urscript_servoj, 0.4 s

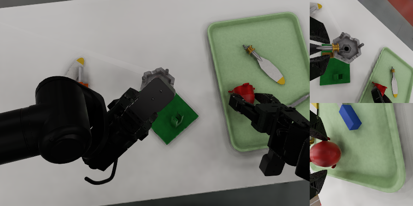R joints -4 -57 38 -113 94 -16 34, 465 -216 33, 68 21 -70, 0 96 28, 59. L joints -88 48 -94 -128 115 50 54, 416 53 208, 51 -26 -82, -73 -63 -26, 24. Camera 151 55 1082, 28 -3 -96, -10 -99 0
servoj([-0.0706, -0.9898, 0.6574, -1.9720, 1.6453, -0.2804, 0.5994]) # right
rq_move(95) # right
servoj([-1.5346, 0.8291, -1.6434, -2.2375, 2.0056, 0.8723, 0.9363]) # left
rq_move(191) # left

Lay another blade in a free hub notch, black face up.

servoj([-0.0190, -1.1556, 0.5971, -2.1108, 1.5595, -0.2857, 0.5929]) # right
rq_move(81) # right
servoj([-1.4748, 1.0236, -1.5706, -2.2557, 1.6597, 0.8048, 0.3710]) # left
rq_move(182) # left
